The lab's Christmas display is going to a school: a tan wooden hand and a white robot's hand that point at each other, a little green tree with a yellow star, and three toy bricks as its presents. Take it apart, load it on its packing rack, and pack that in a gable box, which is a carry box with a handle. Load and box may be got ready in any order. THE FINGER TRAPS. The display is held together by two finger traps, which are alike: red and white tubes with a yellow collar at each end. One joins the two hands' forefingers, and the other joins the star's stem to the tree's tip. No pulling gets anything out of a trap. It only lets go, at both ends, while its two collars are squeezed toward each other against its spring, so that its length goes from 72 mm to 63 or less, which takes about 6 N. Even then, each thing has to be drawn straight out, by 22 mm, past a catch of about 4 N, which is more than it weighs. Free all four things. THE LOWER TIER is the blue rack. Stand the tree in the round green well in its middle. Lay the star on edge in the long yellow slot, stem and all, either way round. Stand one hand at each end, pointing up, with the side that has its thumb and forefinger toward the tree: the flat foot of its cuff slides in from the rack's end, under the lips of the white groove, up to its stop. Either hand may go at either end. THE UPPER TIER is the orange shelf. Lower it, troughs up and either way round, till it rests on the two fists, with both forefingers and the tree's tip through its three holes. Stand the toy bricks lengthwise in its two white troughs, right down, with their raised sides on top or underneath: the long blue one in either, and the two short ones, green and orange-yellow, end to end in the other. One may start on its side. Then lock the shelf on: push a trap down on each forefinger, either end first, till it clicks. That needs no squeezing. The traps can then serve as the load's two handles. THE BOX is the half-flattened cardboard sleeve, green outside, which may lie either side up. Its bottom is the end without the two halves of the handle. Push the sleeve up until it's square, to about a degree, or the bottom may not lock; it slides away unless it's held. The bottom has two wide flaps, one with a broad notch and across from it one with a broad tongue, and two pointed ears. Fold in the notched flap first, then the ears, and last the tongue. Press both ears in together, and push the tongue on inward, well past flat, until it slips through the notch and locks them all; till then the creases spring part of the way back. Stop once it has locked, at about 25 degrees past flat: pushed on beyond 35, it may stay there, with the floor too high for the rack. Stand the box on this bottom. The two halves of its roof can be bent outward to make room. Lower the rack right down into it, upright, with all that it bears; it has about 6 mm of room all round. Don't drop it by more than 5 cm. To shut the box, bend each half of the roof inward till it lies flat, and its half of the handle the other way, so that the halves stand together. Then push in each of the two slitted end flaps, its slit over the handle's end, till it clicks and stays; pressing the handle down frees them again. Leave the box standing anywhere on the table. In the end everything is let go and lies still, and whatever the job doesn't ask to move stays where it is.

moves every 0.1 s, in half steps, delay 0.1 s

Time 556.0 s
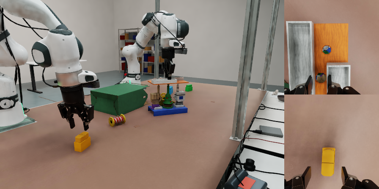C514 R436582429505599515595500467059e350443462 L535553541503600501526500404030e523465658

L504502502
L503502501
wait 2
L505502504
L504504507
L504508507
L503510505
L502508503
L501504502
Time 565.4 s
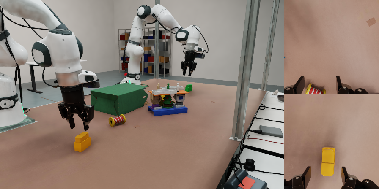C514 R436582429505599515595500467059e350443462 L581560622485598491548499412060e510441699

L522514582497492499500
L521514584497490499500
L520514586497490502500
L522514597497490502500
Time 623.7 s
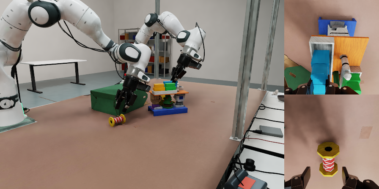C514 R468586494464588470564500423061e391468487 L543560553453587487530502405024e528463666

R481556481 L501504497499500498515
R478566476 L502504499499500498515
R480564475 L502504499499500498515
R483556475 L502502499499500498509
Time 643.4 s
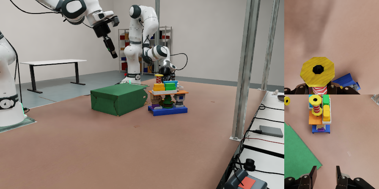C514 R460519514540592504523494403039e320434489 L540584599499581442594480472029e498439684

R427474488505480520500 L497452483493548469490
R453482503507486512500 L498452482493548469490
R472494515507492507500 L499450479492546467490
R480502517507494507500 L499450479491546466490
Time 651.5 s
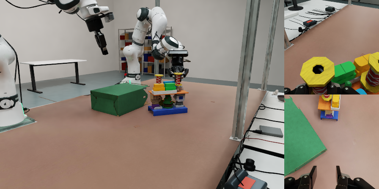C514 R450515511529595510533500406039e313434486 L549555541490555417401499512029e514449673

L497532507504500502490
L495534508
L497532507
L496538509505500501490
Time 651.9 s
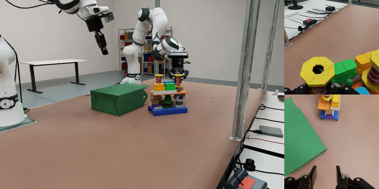C514 R450515511529595510533500406039e313434486 L550557541489555417401499512029e515450672

L494544513507502503490
L494550513507502503490
L493552516507502503490
L494558518509502504490
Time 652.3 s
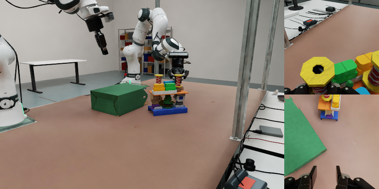C514 R450515511529595510533500406039e313434486 L550557540489555417401499512029e515450672

L493564519509502504490
L491566520509502504490
L491566520509502504490
L491566520509502504490
L491566520509502504490
L491566520509502504490
L491566520509502504490
L491566520509502504490
L491566520509502504490
L491566520509502504490
L494532513505502501490
L496498505502500499490
L496500505
L496500505
L497500507502500499514
L497500507502500499511
L496500505502500499511
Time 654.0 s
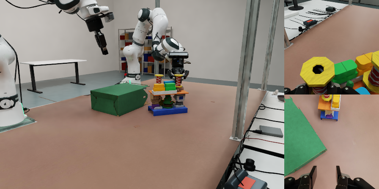C514 R450515511529595510533500406039e313434486 L550557540490555417401499512031e515451672

L496500505502500499505
L496498505
L496498505
L496498505
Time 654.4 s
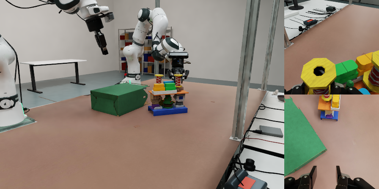C514 R450515511529595510533500406039e313434486 L550557540490555417401499512039e515450672

L496498505
L496498505
L496498505
L496498505
L496498505
L501472544
L506446583
L499436606502502508525
L489436619506502517525
L465464611514504531524
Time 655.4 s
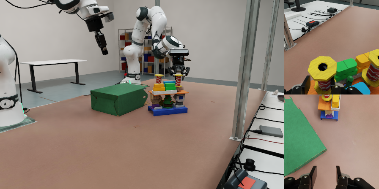C514 R450515511529595510533500406039e313434486 L552552547490555417401498511047e511446676

L449492597519504542510
L440512581523506549500
L441520571522506552500
L447522567523506554500
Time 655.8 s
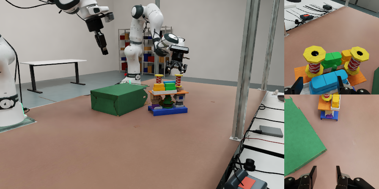C514 R450515511529595510533500406039e313434486 L547549559479557421403479511064e502441683

L449520566522504555500
L450518568523504554500
L450518568523504554500
L447520570523506554500
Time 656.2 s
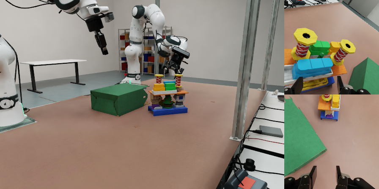C514 R450515511529595510533500406039e313434486 L540552566463556426412453509064e503441685

L447522570523506554500
L443526572526506554500
L443530575526506554500
L439532577527508556500
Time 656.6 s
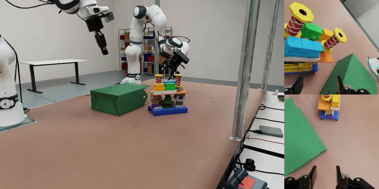C514 R450515511529595510533500406039e313434486 L532554574448552432427432504064e505441686

L439534580529508555500
L436534584529510555500
L436534586528510553500
L450526568522508540500
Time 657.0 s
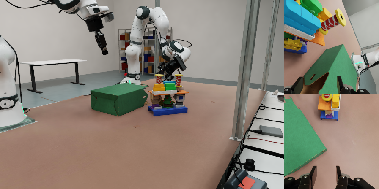C514 R450515511529595510533500406039e313434486 L524558584434544439447416496064e510443686

L451526570523508538500
L445526576525510541500
L452518567521510534500
L450522572522510536500
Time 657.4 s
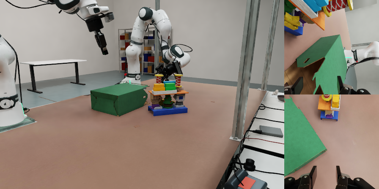C514 R450515511529595510533500406039e313434486 L517562591426537444462408489064e515445687

L450522572522510536500
L451520570522510536500
L455522546515508528500
L460522527511508522500
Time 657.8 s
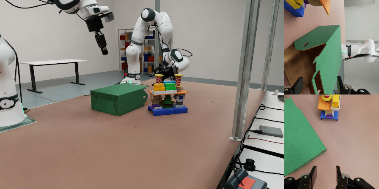C514 R450515511529595510533500406039e313434486 L511565598420530448475405482064e519447687

L464520515509508515500
L467518508509508511500
L470516504508508509500
L475514501509508506500
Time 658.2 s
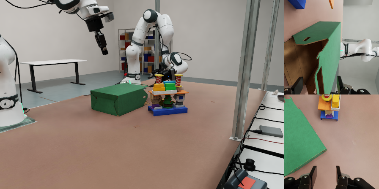C514 R450515511529595510533500406039e313434486 L507568599418526449481404481064e523450686

L478516499509506506500
L480516498509506506500
L482516497506504506500
L485512498506504506500
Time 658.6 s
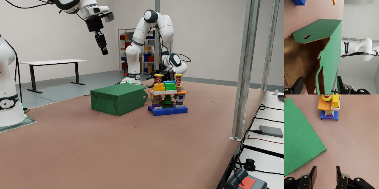C514 R450515511529595510533500406039e313434486 L505570598417526450482404480064e524451685

L488508500506504506500
L491506501505504504500
L494504501505504504500
L494504501505504504500
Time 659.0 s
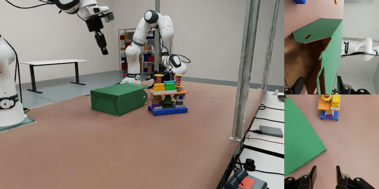C514 R450515511529595510533500406039e313434486 L504571598417525450483404480064e525452684

L492504502505504504500
L492504502505504504500e502504492
L491504505505504504500
L493504504505504504500
L493502504505502504500
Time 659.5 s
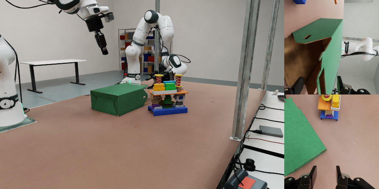C514 R450515511529595510533500406039e313434486 L504571597417525451483404480064e525452684

L496502505505502504500
L496502505505502504500
L496502505505502504500
L484502489506502506500
L471502476506502506500
L461502458505502504500
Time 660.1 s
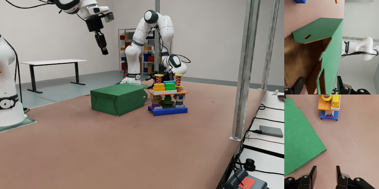C514 R450515511529595510533500406039e313434486 L503571597416525451483404479064e525452683

L459502452505500504500
L467502461
L473502467
L479502473
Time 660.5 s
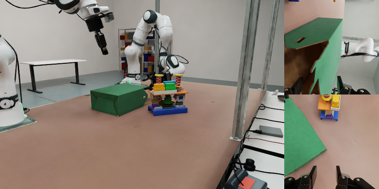C514 R450515511529595510533500406039e313434486 L498571591416526452483404478064e524452680

L483502475
L482502478
L483502480
L488502484
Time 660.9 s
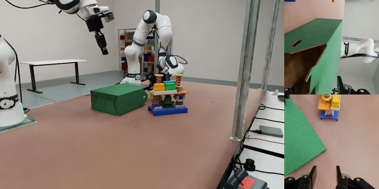C514 R450515511529595510533500406039e313434486 L495571588416526452483404478064e524453679

L490500487
L491500489
L493500493
L493500493
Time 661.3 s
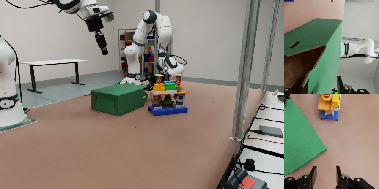C514 R450515511529595510533500406039e313434486 L494571586416525452483404478064e524453678

L493494493505500504460
L493486493505500504460
L493488493502500503460
L494488494502500503460
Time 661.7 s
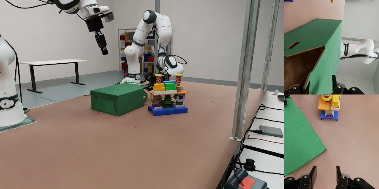C514 R450515511529595510533500406039e313434486 L494571586416525452484404478037e524453678

L493490497502500503471
L495492499502500503477
L495492499504500502493
L497498502
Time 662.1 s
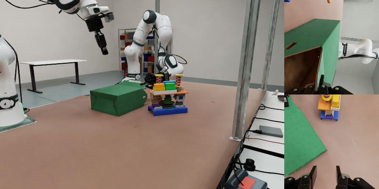C514 R450515511529595510533500406039e313434486 L494570585416524452484404479004e524453678

L495500503
L495500503
L495500503
L495500503
L495500503
L495500503
L498500504
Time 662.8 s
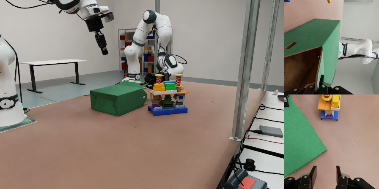C514 R450515511529595510533500406039e313434486 L494570585416524452485404478004e524453678

L498500504
L499500505
L500500504
L501500506
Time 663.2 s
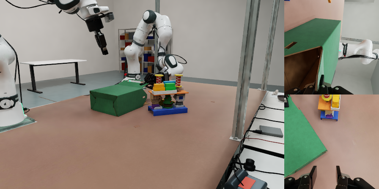C514 R450515511529595510533500406039e313434486 L493569585416525452485404477004e523453678

L491476494507500493496
L482450483516500488496
L480442479518500487496
L467426480520498483496
L458420486522496479496
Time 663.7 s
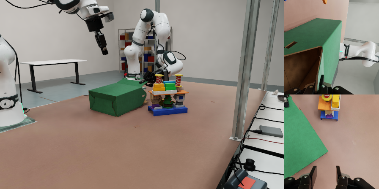C514 R450515511529595510533500406039e313434486 L492565581417530454482406470004e518449679

L462432495519494481496
L454432502522492479496
L449432505525488480496
L455442507522488482496
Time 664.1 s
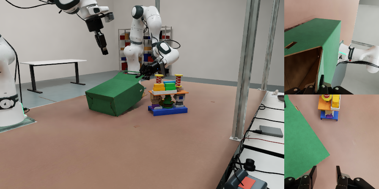C514 R450515511529595510533500406039e313434486 L486555577421542456476412459004e501441682

L449440508522484482496
L444436508524482481496
L454446509519484486496
L447446513519478486496
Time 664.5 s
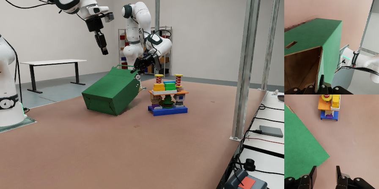C514 R450515511529595510533500406039e313434486 L477547576428554457473421446004e481436688

L439446516519472486496
L449456517514476489496
L443456521514472489496
L437454524515466491496
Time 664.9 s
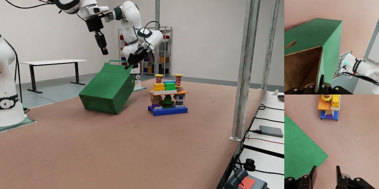C514 R450515511529595510533500406039e313434486 L468540577436562455477429434004e463437697

L450460521512470493496
L442456524511468491496
L436454525514462492496
L451462520509472495496
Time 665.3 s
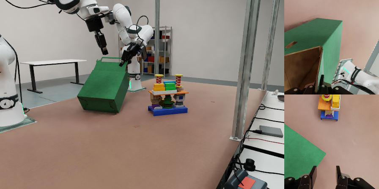C514 R450515511529595510533500406039e313434486 L460536579446569452486436424004e447441708

L450462521509468495496
L452464525510462496496
L446466526512456500496
L441466529512454500496
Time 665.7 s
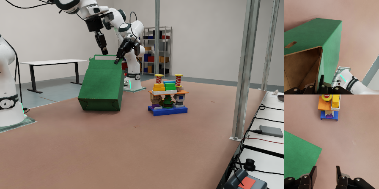C514 R450515511529595510533500406039e313434486 L452533581457574448500443418004e435449720

L440468532512452500496
L444468534512452500496
L449470536511452498496
L456474536512452497496
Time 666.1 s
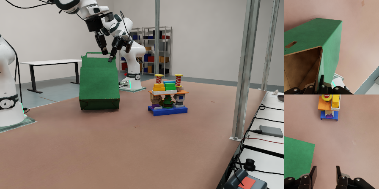C514 R450515511529595510533500406039e313434486 L441530585469578445524450417004e428460733

L461476536512450497496
L465476535512450500496
R491480520500496500461 L469476530509456499496
R483458541500492500461 L470478528509462499496
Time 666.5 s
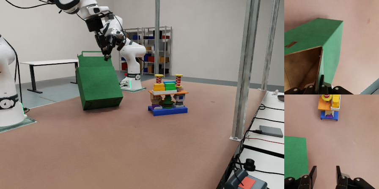C514 R450515511529595510533500406038e313434486 L435528589483581444547457423004e423471743

R476442557500488500462 L473480526509468499496
R465428569501486502479 L482482520510472501496
R457422571501486502495 L488482515511474503496
R453422569502486503500 L493484511514476503496
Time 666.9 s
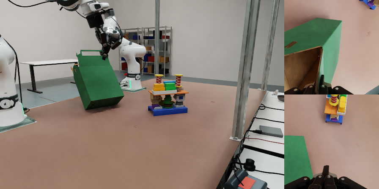C514 R449508519530595511538498408000e312435486 L431527592491582444562461432004e420479747

R449426571502486503500 L512484493518482506496
R448430576503484505500 L530482477521488511496
R451440570503486505500 L541482468522494513496e490438419
R448454576503482505500 L551484457525498518496
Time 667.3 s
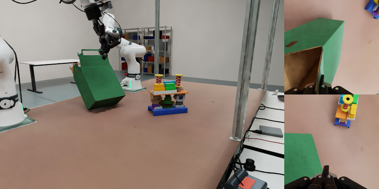C514 R445498529529595513546498411000e310435486 L432526591494585447571467438004e418479744

R445466583503478505500 L552488452527504521496
R449478573502478503500 L542492458526508519496
R445492576502476503500 L540498462527512521496
R444504577502472503500 L533504466526512519496
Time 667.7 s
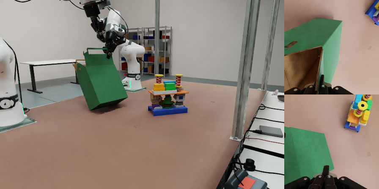C514 R441494540528595516554498416000e310435486 L441524583489588453576477439004e417470731

R443512575503472505500 L529506471524512520496
R441522576503470505500 L528510473523512519496
R440530579502470503500 L528514476523514519496
R445532578502470503500 L527516479523514519496
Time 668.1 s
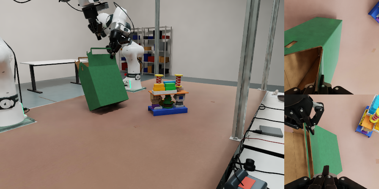C514 R435496551525595519566498425000e310435486 L447524577482589459577488438004e421460719

R460524557503478501500 L533522473526514519496
R477514535503488501500 L539526467528514523496
R487506517504494502500 L540530469528514523496
R492502510 L535534474528514523496
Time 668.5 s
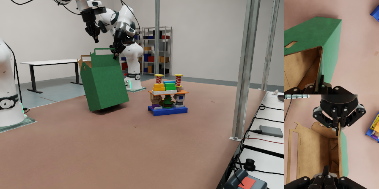C514 R430499559522595521573498432000e310435485 L453525571475590465578497438004e428453707

R493502507 L526534484525514522496
R493502507 L509530499520516518496
R493502507 L500528507519516516496
R493502507 L494528513518516515496
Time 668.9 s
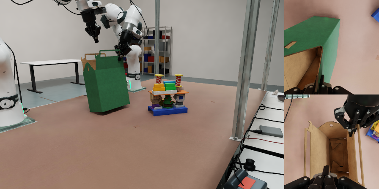C514 R430499559522595521573498432000e310435485 L460527564468590471578507438004e437446695

R493502507 L495528515517516513496
R493502504 L495528515516514511496
R497502502 L494528518516514511496
L494526518516514511496e562478471
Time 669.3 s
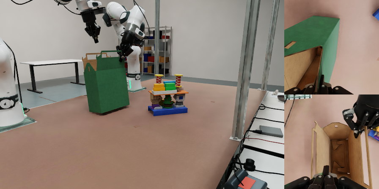C514 R429499560521595523574500432000e310435485 L462528562465590473577512438004e443444690

L496524516516514511496e564478470
L498516515515512509496
L501500509510510508496
L502498511509510506496
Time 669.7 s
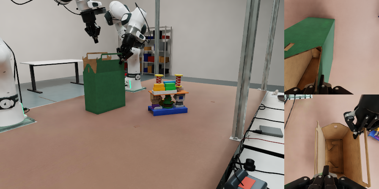C514 R429499560521595523574500433000e310435485 L462532563461590478576517437004e447443687

L500498512507510503496
L500498512507510503496
L500498512505510501496
L500498512505510501496
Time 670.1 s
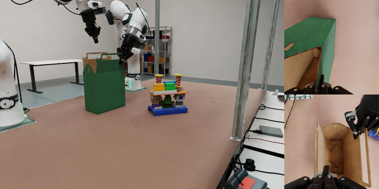C514 R429500560521595523574500433000e310435485 L462532563460589479575519437004e449442687

L500498512505508501496
L500498512505508501496
R501528495 L500498512505508501496
R503558489 L501498513505508501496
R506584482499498498500 L503500512505508501496
R505570485 L503500512505508501496
R503572486 L503500512505508501496
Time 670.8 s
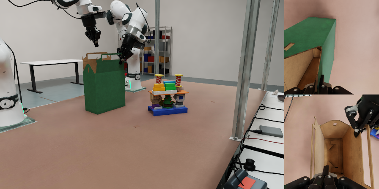C514 R429507559521595523574500433000e310435486 L461532563460589479575519437004e449442687

R501574490502498499500 L503500512505508501496
R502572492 L503500512505508501496
R483556510 L501500513505508501496
R462536530500498500500 L501500513505508501496
